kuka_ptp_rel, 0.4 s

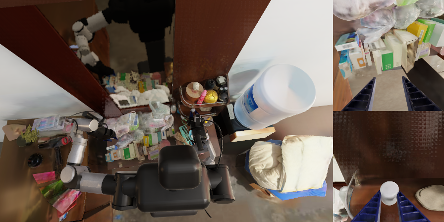R joints 10 -16 17 -128 17 33 -63, 444 -191 189, 97 7 -23, 8 -100 0, 26. L joints -16 77 -5 -94 94 98 69, 274 382 172, -12 -28 -95, 17 -95 26, 46. Camera 73 16 1331, 32 -1 -95, -6 -100 -1

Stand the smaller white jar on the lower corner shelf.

R: PTP_REL {A1 -10.25, A2 -4.07, A3 1.24, A4 6.37, A5 -2.70, A6 8.07, A7 4.59}
R: GRIP(15.4)
L: GRIP(44.6)
